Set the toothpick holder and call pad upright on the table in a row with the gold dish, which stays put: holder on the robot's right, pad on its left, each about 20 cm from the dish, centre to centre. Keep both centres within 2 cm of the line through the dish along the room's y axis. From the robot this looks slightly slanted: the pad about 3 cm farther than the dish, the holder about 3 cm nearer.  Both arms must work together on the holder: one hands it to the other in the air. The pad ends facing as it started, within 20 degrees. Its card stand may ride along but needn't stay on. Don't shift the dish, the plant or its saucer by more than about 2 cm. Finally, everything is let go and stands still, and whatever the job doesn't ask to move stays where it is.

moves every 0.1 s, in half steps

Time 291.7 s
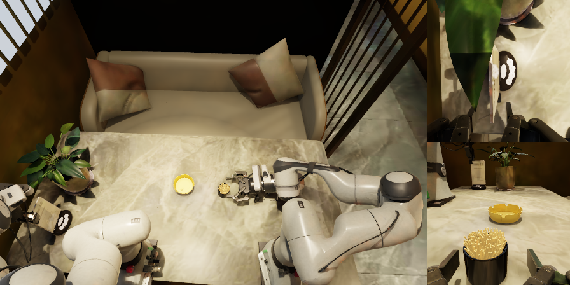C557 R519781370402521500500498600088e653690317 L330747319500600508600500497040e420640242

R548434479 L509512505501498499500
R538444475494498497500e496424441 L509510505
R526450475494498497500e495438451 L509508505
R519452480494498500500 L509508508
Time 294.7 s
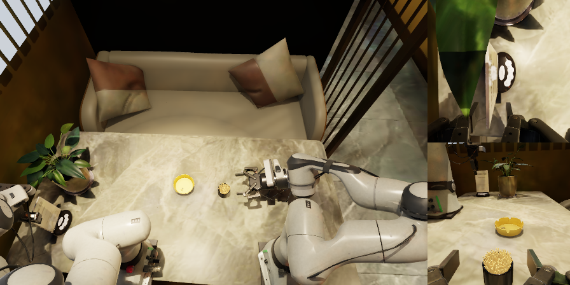C557 R528765366403522499499501600088e652672302 L331749319500600509600500498040e419640242

R499500504
R499500504
R500500506
R500500506
R500500506
R500500506
R500500506 L500500500500500500460
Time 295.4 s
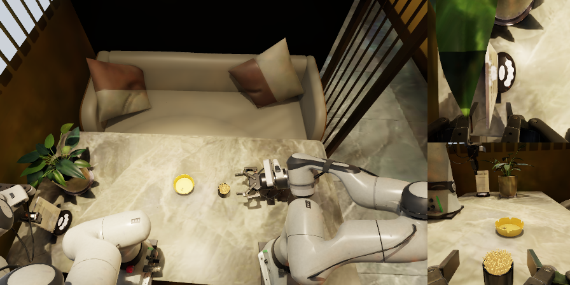C557 R528765366403522498499501600088e652672302 L331749319500600509600500498040e419640242

R500500506 L500500500500500500460
R499500504 L500500500500500500461
L500500500500500500476
L500500500500500500491
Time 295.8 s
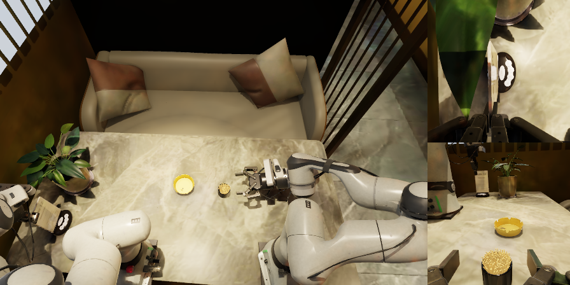C557 R528765367403522499499500600088e652672302 L331749319500600509600500498005e419640242

L500500500500500500495
L500500500500500500495
L500500500500500500495
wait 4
L500486494
L501472490
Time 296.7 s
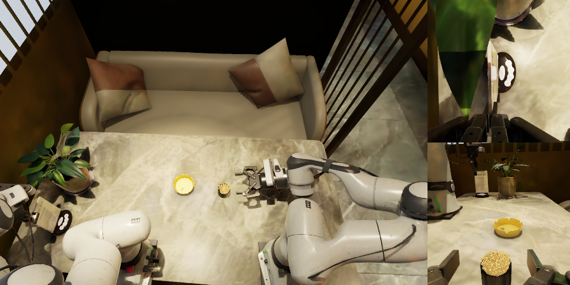C557 R527764367402522499499500600088e652673302 L331749319500600508600500498005e420640242

L512458479
L526444470
L554446466
L579456470507500498495
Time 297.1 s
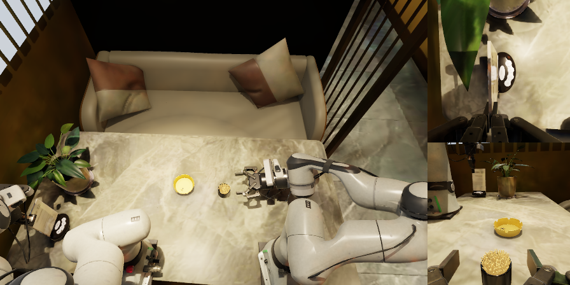C557 R528765367402522499499500600088e652673302 L332743315499600504600501498005e425642240

L603472485510500498495
L617486499511502497495
L621488516510502498495
L621484527507502498495
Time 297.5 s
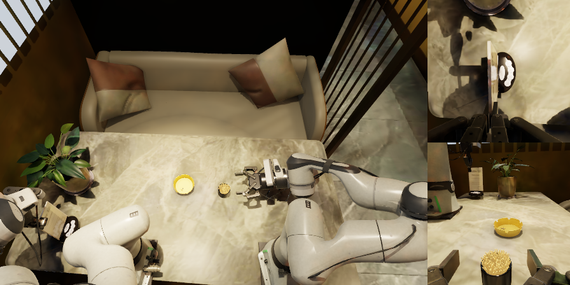C557 R527765367402522499499500600088e652673302 L346742312499600505600501498005e439650235

L615476538506500497495
L611468546
L603462549503500497495e546572466
L599460550e528568465
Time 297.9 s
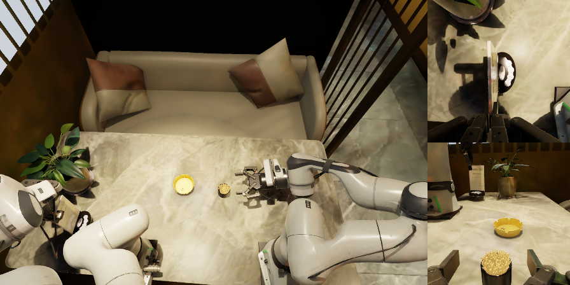C557 R527765367402522499499500600088e652673302 L359738318499600504600501498005e446657232

L596456553
L597454557
L598454560504500496495
L596456559
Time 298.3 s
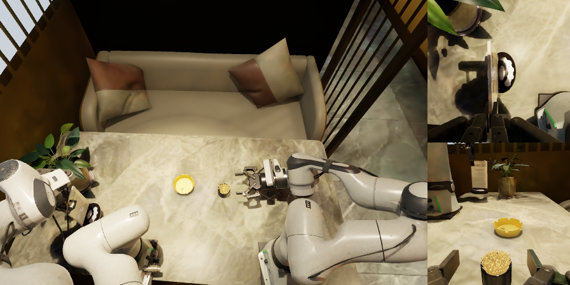C557 R527765367402522499499500600088e652673302 L370732325498600504600502499005e446663228

L596462559
L595468560501502496495e456514480
L596474562e449504484
L596478564503502494495
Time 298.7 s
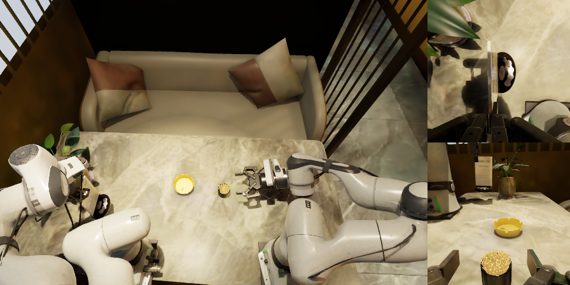C557 R527765367402522499499500600088e652673302 L381728334497600503600503499005e440664226

L596486567501502493495
L592492569501502493495
L586502572501502493495
L582510576501502493495
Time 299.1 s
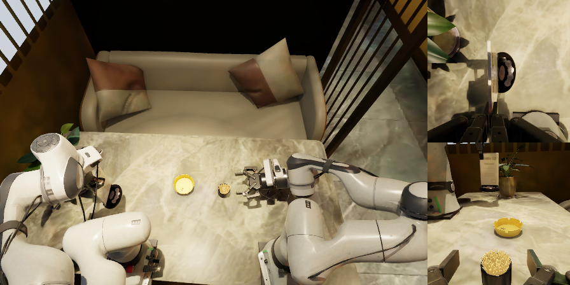C557 R527765367402522499499500600088e652673302 L391726343497600506600503498005e433663225

L577520579498502493495
L574526579497500492495
L571534579497500492495e449394576
L570538581496500493495e451392586
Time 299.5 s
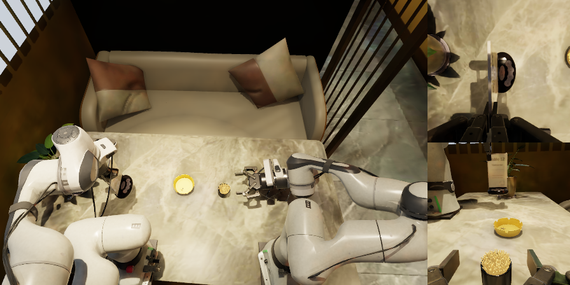C557 R527765367402522499499500600088e652673302 L401729356497600509600503498005e425653231

L570540581496500493495
L570540581496500493495
L564540575496500493495
L557538571496500493495
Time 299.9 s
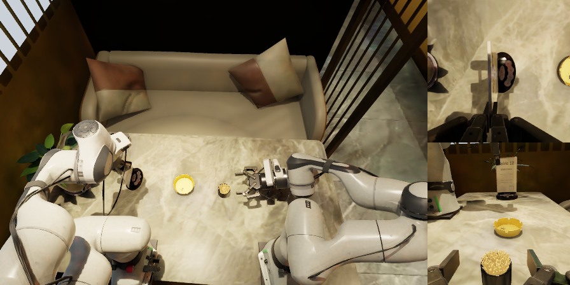C557 R527765367402522499499500600088e652673302 L410734366497599511600503497005e418642241

L547538558494498492495
L539542549493498493495
L529544536493498493495
L523544525493498493495
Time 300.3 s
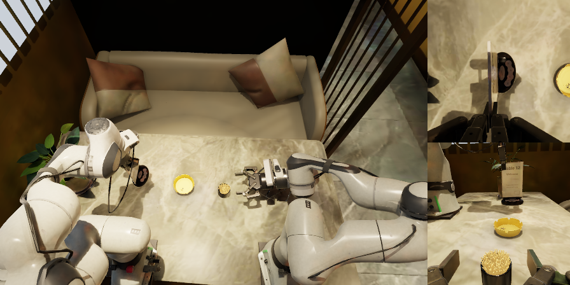C557 R527765367402522499499500600088e652673302 L414739372498599511600503496005e417634250

L517532517494496494495
L514528511496496493495
L514526508496496493495
L513520507497496494495
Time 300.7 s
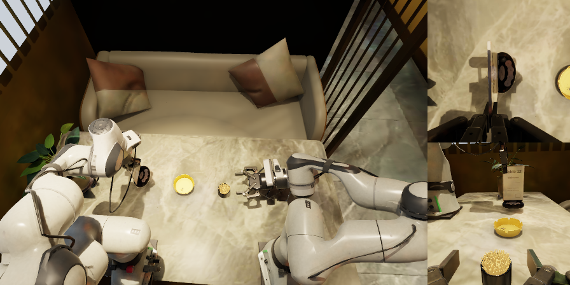C557 R527765367402522499499500600088e652673302 L414743374497599510600503496005e417631256

L513524504496496493495
L514528503496496493495
L513528501497498494495
L513530501497498494495
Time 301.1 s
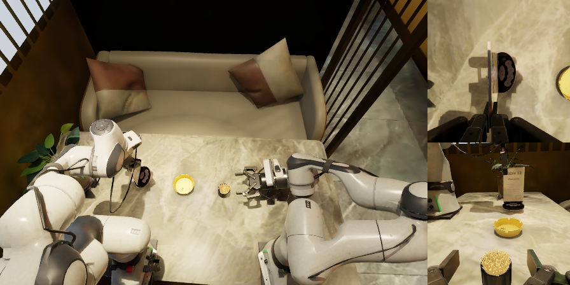C557 R527765367402522499499500600088e652673302 L415745374498599510600503496005e417630257

L513530501497496494495
L510528501497496494495
L510526501497496494495
L508520500497496494495
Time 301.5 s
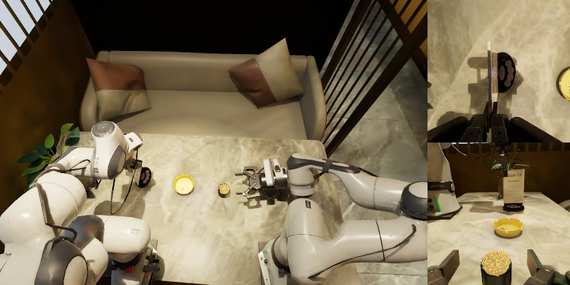C557 R527765367402522499499500600088e652673302 L415747374498599510600503496005e417629259

L507518501497496494495
L507514501497496494495
L507514501497496494495
L507514501497496494495
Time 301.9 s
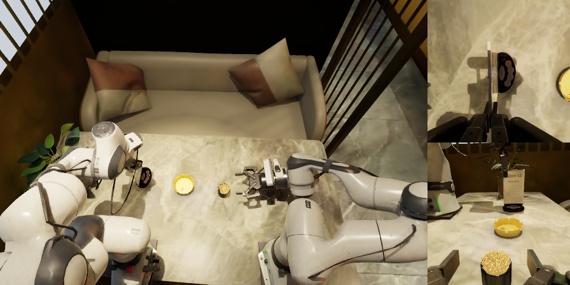C557 R527765367402522499499500600088e652673302 L415747374498599510600502497005e417628260

L506512500496498496495
L503510500
L500504500
hold
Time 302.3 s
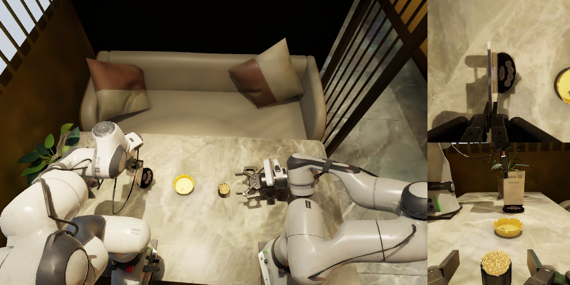C557 R527765367402522499499500600088e652673302 L416748374500600510600500498005e418628261

L499504499
L499504499
L499504499
L497504497
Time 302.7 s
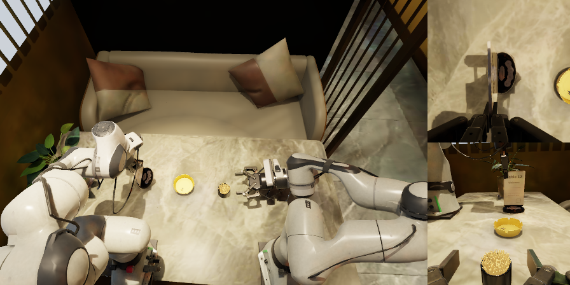C557 R527765367402522499499500600088e652673302 L416748375500600509600500498005e418627262

L498504496
L498504496
L498504496
L498504496
L498504496499500499540
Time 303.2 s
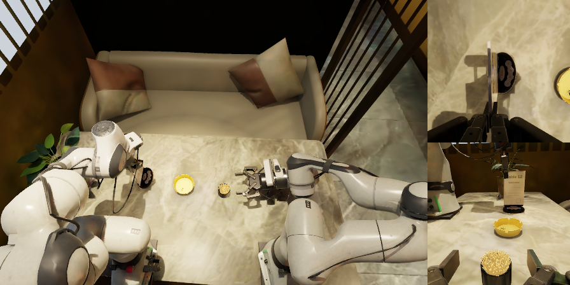C557 R527765367402522499499500600088e652673302 L416748375500600509600500498005e418627262

L498504496499500499540
L498504496499500499540
L500500497500500500534
L500496500503500500522
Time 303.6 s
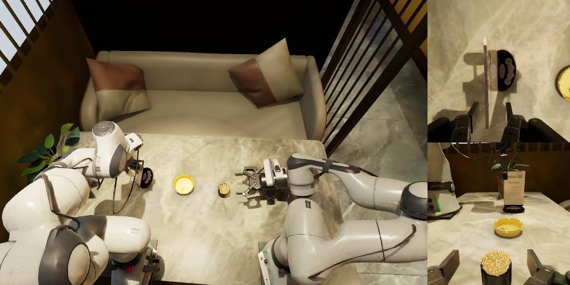C557 R527765367402522499499500600088e652673302 L416750374500600507600500497045e418627263

L500492503503500500510
L500492503
L500492503
L500492503
L501492501
L500494500
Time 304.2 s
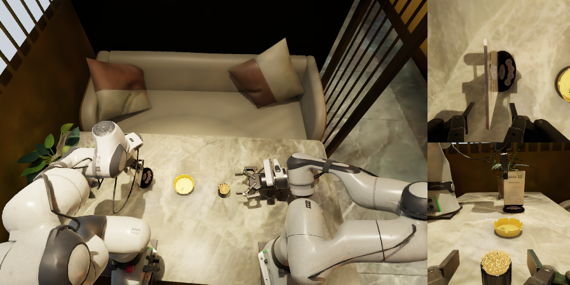C557 R527765367402522499499500600088e652673302 L416749374500600508600500498050e418627263

L501494499
L501496499
L501482496
L500472494
L501442490
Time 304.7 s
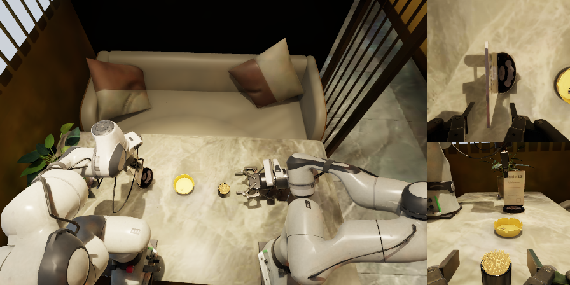C557 R527765367402522499499500600088e652673302 L416747375500600509600500498050e418628261

L501414487
L503394486
L505384486
L508416489
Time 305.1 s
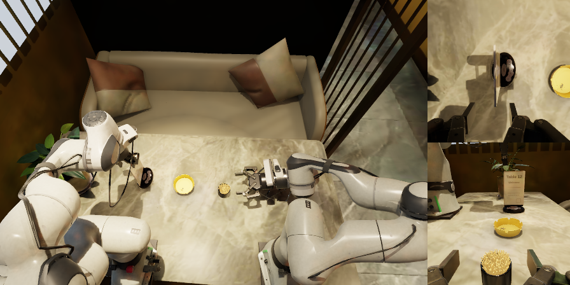C557 R527765367402522499499500600088e652673302 L414733373500600509600500498050e418633252

L511452491
L513486493
L513502495
L513506495
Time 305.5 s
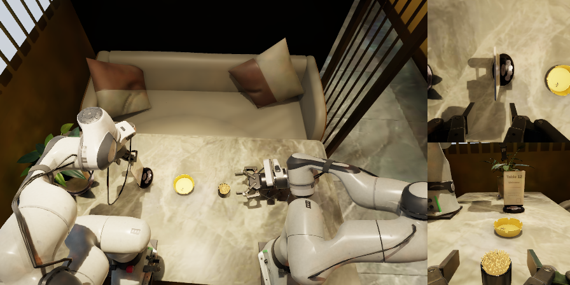C557 R527765367402522499499500600088e652673302 L415728373500599511600500498050e417636247

L510506498
L506506500
L501506501
L499504501
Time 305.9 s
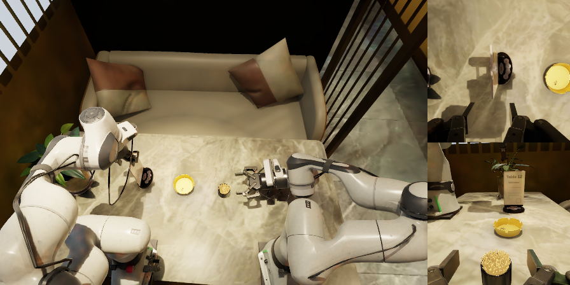C557 R527765367402522499499500600088e652673302 L416728372500600510600500497050e417636247

L499504501
L499504501
hold
L499500504
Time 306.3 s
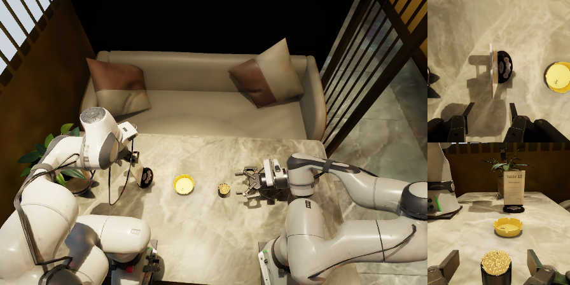C557 R528765367402522499499500600088e652673302 L416729372500600508600500497050e417635248

L499496504
L497496506
L499496504
L499498504
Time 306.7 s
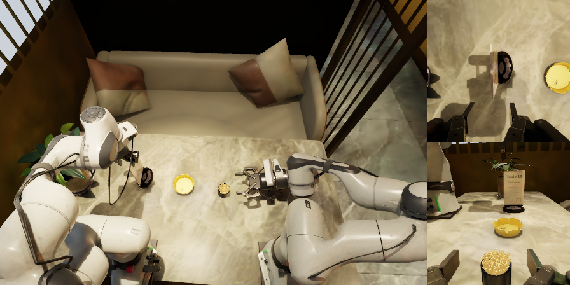C557 R528765367402522499499500600088e652673302 L416729372500600509600500497050e417635249

hold
hold
hold
hold
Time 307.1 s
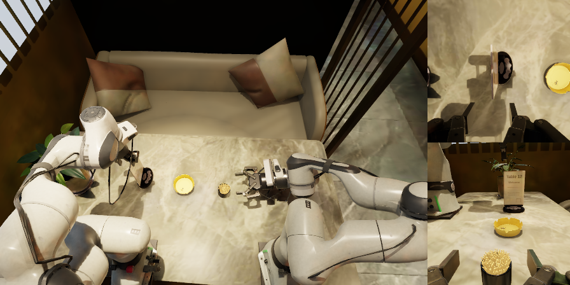C557 R528765367402522499499500600088e652673302 L416729372500600509600500498050e417635249

hold
hold
hold
hold
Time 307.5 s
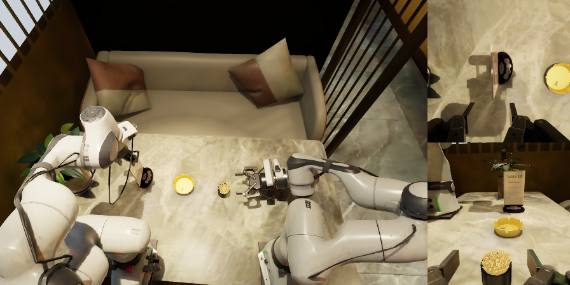C557 R528765367402522499499500600088e652673302 L416729373500600509600500498050e417635249

hold
hold
hold
hold
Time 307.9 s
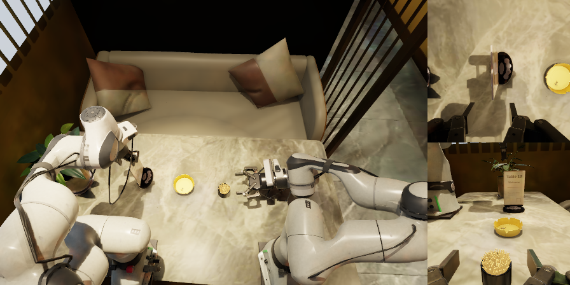C557 R528765367402522499499500600088e652673302 L416729373500600509600500498050e417635249

done
